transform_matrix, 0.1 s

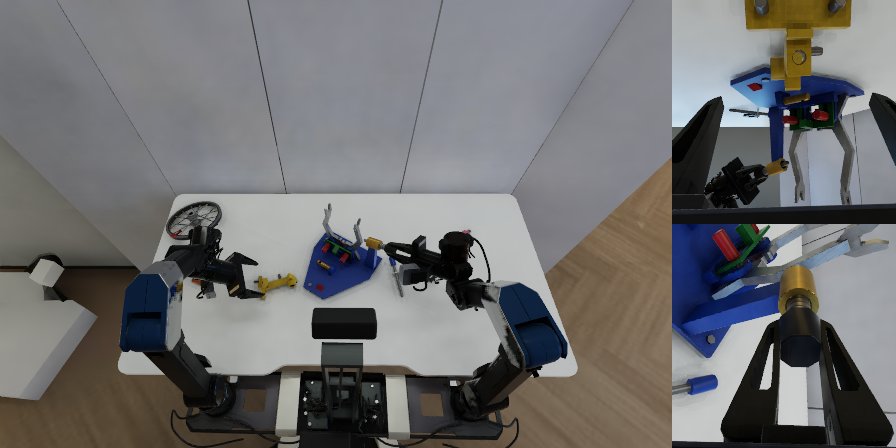R 331 -125 157, 50 82 -29, 53 -2 85, 24. L 277 238 83, 21 -61 -76, 95 31 1, 95. Camera -139 4 951, 57 2 -82, 2 -100 -1
right matrix: -0.688 0.526 0.500 0.331 0.576 -0.023 0.817 -0.125 0.441 0.850 -0.288 0.157; gripper: 0.024
left matrix: -0.232 0.949 0.211 0.277 0.724 0.314 -0.615 0.238 -0.650 0.010 -0.760 0.083; gripper: 0.095

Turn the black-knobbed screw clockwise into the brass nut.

right matrix: -0.394 0.770 0.503 0.332 0.512 -0.270 0.815 -0.123 0.763 0.578 -0.288 0.156; gripper: 0.000
left matrix: -0.231 0.950 0.211 0.277 0.725 0.313 -0.614 0.238 -0.649 0.011 -0.761 0.083; gripper: 0.097
